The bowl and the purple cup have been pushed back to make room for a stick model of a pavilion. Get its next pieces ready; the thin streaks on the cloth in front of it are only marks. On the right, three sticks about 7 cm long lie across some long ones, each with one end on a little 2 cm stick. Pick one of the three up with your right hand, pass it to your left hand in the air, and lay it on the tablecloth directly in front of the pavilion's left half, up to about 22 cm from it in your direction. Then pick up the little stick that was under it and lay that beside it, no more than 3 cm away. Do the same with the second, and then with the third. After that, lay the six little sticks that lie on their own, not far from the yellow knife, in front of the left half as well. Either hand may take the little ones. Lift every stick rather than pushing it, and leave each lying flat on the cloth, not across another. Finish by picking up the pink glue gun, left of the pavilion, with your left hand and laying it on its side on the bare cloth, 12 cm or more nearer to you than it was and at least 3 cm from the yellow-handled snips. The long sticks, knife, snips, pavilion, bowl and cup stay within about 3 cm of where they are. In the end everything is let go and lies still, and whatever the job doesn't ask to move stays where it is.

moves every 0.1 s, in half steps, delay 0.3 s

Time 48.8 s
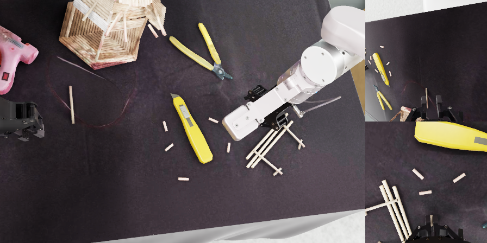C561 R596678335500600500439500579004e644570288 L496657307557582508419557488018e428579233

hold
R502502498500500500507
R500492498
R496482498500498500500
R468466498504486498500
R438454502508476498500
R394456498510462501500
R370460497514452501500
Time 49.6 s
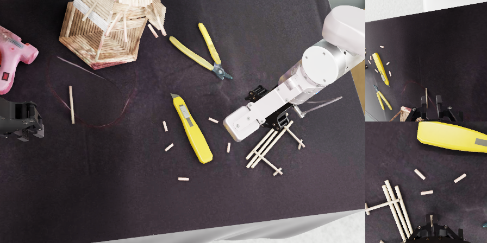C561 R596676335501600500438500578003e644569288 L496657307557582508419557488018e428579233

R354470494514446499500
R352478494514446499500
R352488496514446499500
R354494498516446499500
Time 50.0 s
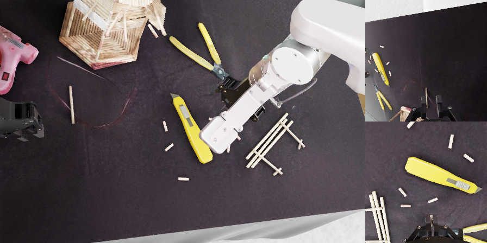C561 R576669334501600508419496559003e635566293 L496657307557582508419557488018e428579233

R354502496516448499500
R358510492514448499500
R368520492512450499500
R376526495512454497500
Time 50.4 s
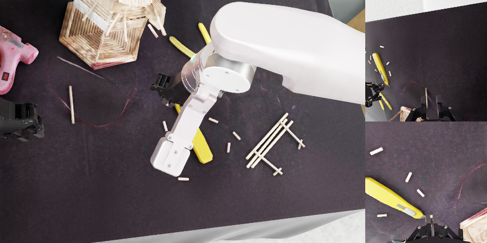C561 R546668334497598518403492524003e615566298 L496657307557582508419557488018e428579233

R414532495510470497500e429542488
R444532495506482498500e459544488
R478526497500492500500
R488516497
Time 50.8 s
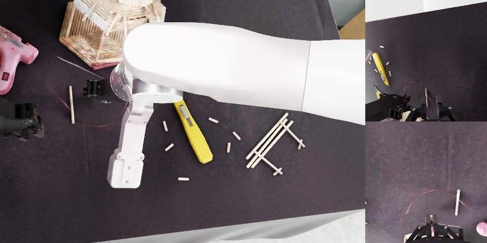C561 R521672333490596525401493490003e596570298 L496657307557582508419557488018e428579233

R498506502
hold
hold
hold
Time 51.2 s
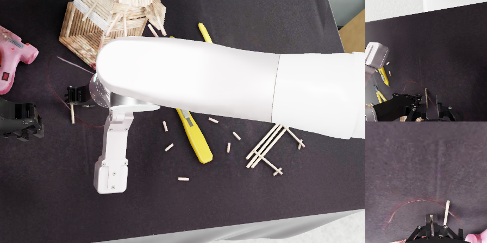C561 R516677332489596526401493484003e591575297 L496657307557582508419557488018e428579233

R500496500500500500514
R500496500500500500510
R502488500500500500507
R506482498
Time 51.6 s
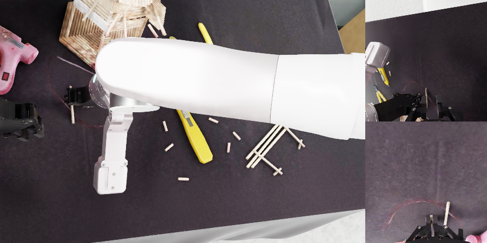C561 R516677332489596526402493484005e591576297 L496657307557582508419557488018e428579233

R530468496498492498500e545488511
R555460491496484498500e571480514
R593464483494476496500
R616468477492470494500
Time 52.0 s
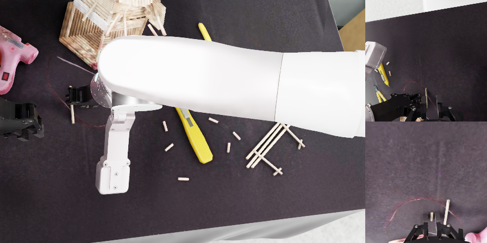C561 R517675332490596526402494482013e594574297 L496657307557582508419557488018e428579233

R632478475491466489500
R634484476493466490500
R636490474492466492500
R636494472490466491500
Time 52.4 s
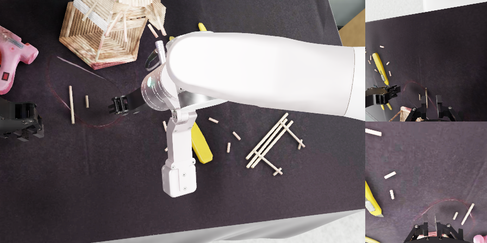C561 R536669328489598519407497464013e612568298 L496657307557582508419557488018e428579233

R638496474491468489500e604486460
R636498474490468491500e601492454
R632498471490468493500
R634498470490468491500
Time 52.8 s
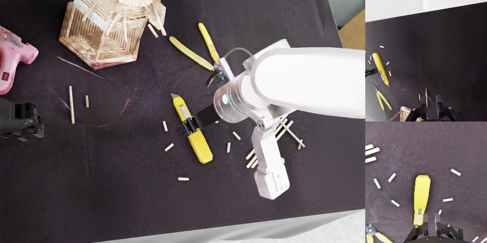C561 R563667322493599510419500441013e632561294 L496657307557582508419557488018e428579233

R616502475492472492500
R599506478494478494500
R559506485496486496500
R531508492498494498500e506486492
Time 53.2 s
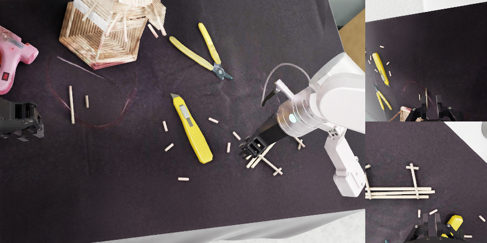C561 R590668317498600503436501423013e649559284 L496657307557582508419557488018e428579233

R506504498e496488502
hold
R498496502
R498498502
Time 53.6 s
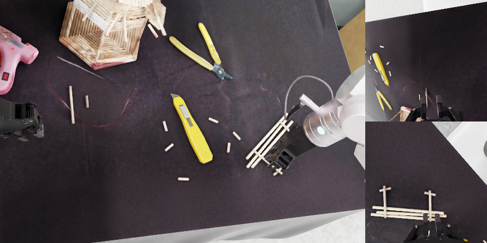C561 R601669314500600500443500418013e655558280 L496657307557582508419557488018e428579233

hold
hold
hold
R504516496
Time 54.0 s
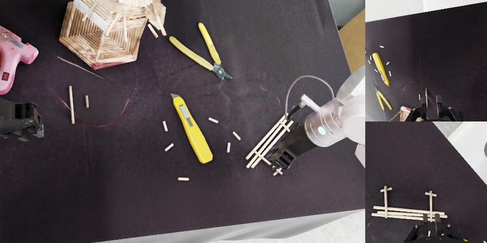C561 R601669314500600500444500417013e655557280 L496657307557582508419557488018e428579233

R508534492498498500500
R511540491
R508534494
R504520498
R502512498
R500508502
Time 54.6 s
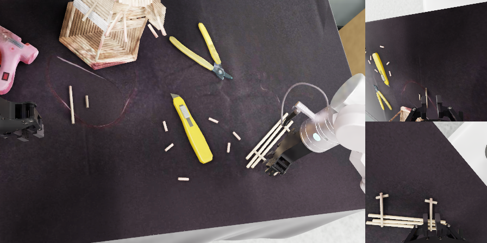C561 R602675313500600500444500417013e654559281 L496657307557582508419557488018e428579233

R502506502e504512496
R502502502502500500495e506510494
R502500500500500500495
R500500500500500500495
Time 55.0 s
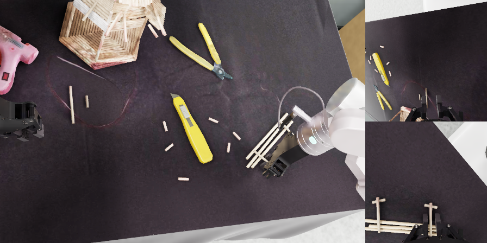C561 R602677313500600500445500417013e654560281 L496657307557582508419557488018e428579233

R500500500500500500495
hold
hold
hold
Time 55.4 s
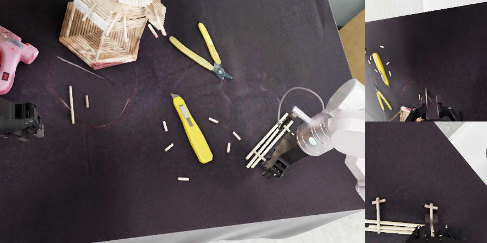C561 R602677313500600500445500417004e654561281 L496657307557582508419557488018e428579233

R498490500
R496480502500502502507
R466466504493512510500
R440458507489520517500
R401458520484530527500 L514498503500500498500
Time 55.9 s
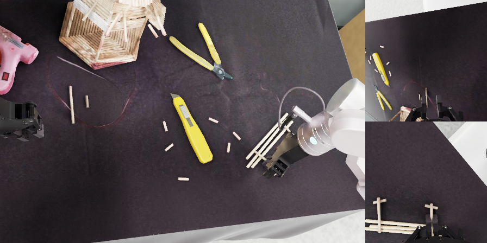C561 R602676313500600500444500417003e654561281 L496657307557582508419557488018e428579233

R376462523480540535500 L530496506500500496500
R364468524478544539500 L566488508500500492500
R367470520478546539500 L590484511503502488500
R367470520478546539500 L607482512503504486500
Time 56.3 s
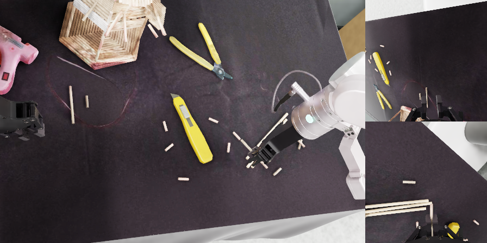C561 R587668314483598491432482429003e652561282 L497657308557582509419558488018e428579234

R367470518476544539500 L611480514501502486500
R373472519476542537500 L609480514501502486500
R377474517478540533500 L603480514503502486500
R409482511485528525500 L578486508503502490500
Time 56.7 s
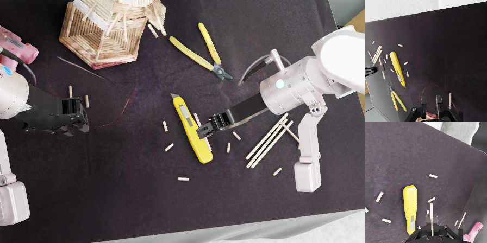C561 R559661318452587486423451460003e646565287 L514654311563577510424564488018e431582240

R438488502489518517500 L556490505500502492500
R472496502494510508500 L526494503
R490498499 L510498503
hold
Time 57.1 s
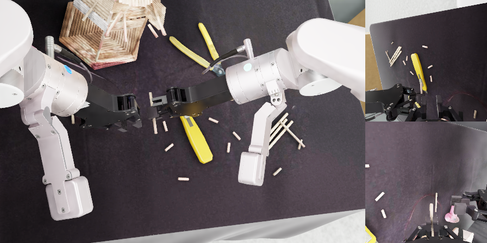C561 R538656321432572489429431487003e641570290 L531651313569572510429570490018e436585247

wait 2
L510510503
L520520503
L524526501
L522524499
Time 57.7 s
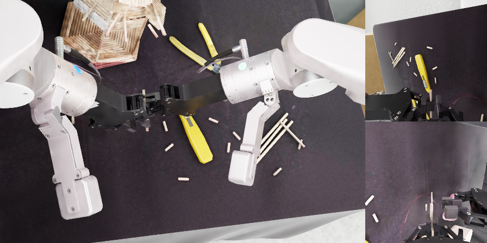C561 R536656322430571490430429490003e640571290 L534650313570571510430571490018e437586248

L514516499
L508510498
L504506500500500500495
L502506500500500500495
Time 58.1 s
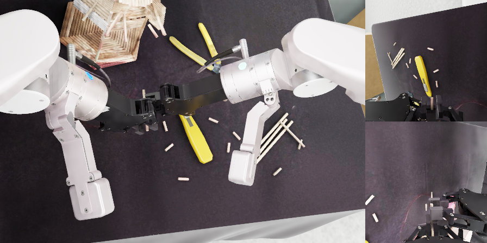C561 R536656322430571490430429490003e640571290 L538654314570571510430571490018e439588250

L500504500500500502494
L500502500500500502495
L500500500500500500495
L502500500500500500495
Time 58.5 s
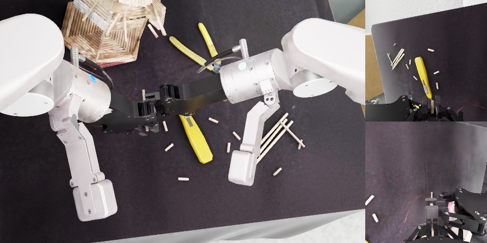C561 R536656322430571490430429490003e640571290 L538655314570571510430571490013e440589251

L500500500500500500495
hold
hold
hold
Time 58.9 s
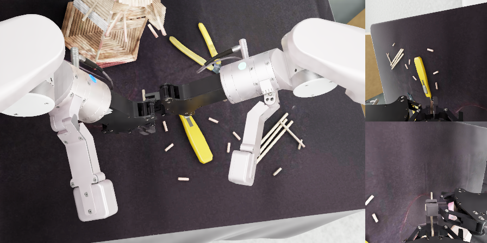C561 R535655322430571490430429490003e640571290 L538655314570571510430571490004e440589251

R502500500500500500514
R502500500500500500509 L500500500500500500507
R508492500500500500506
R516486503
R542484500498508494500 L490506495500500508500
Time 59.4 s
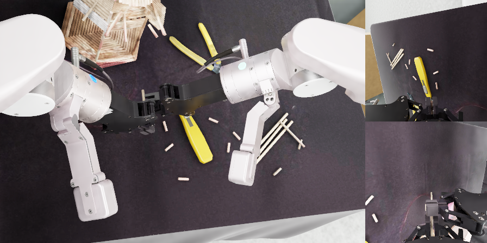C561 R535655322430571490430429490009e640571290 L539655314570571510430571490003e440589251

R564486496495518486500 L480512491497500516500
R597502490491532475500 L463524482496500532500
R615516483488542467500 L449532475495500544500
R626528473486546461500 L444534469493502550500
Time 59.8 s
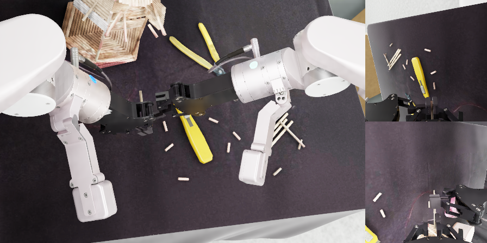C561 R541654322432573492427432494013e644569288 L537656313567573510427568489003e440588251

R626528473484548461500 L442536469493502552500
R626528473484548461500e547498453 L442538469493502554500
R628530475486550459500e539504456 L442538469491502554500
R624530471484550461500 L453536473493502544500
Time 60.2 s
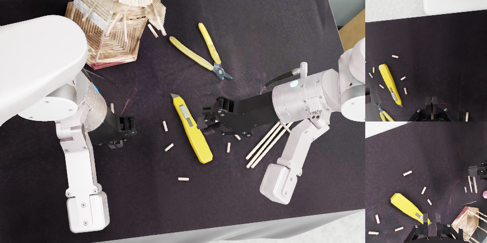C561 R565658319452588503415453524013e656564279 L525664309540591506410541486003e441584254

R624530471484550461500 L461536480496502534500
R610530476488542467500 L475536487497500522500e522480527
R591530479490536471500 L490532493497500510500e519476525
R557524487493522482500 L494520502
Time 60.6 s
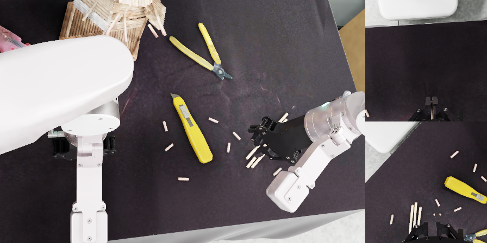C561 R592665314482598505421482558013e663564272 L514671303507600501401507486003e445582260

R528518494494510492500 L496514504
R510510497 L498508502
R504504498 L498504500e504488506
Le504488506
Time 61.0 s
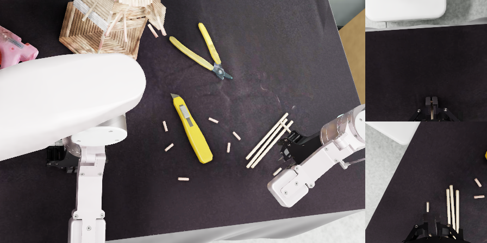C561 R608670311499600501433499574013e664564270 L512677301500600500401500486003e448580263

hold
hold
hold
hold
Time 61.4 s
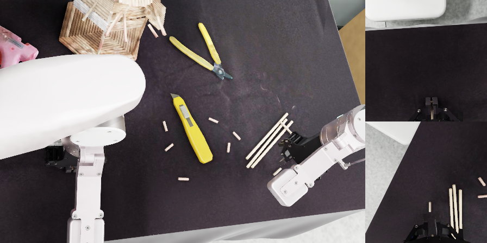C561 R609670311500600500434500575013e664564270 L512677302500600500401500486003e449579264

R498516496 L500500500500500500514
R494532494 L500498500500500500508
R496534492 L500490500
R498528496 L498482500e500468506
R500518498 L488464505503500486506e471456484
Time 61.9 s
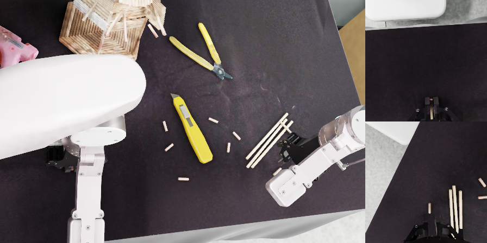C561 R608672311500600500434500575013e663565271 L512677302500600500401500486009e449578264

R500512500 L473450510505502476507
R500506502 L447444517506498460505
R500506502 L439442521509498446500
L425444522509496444500
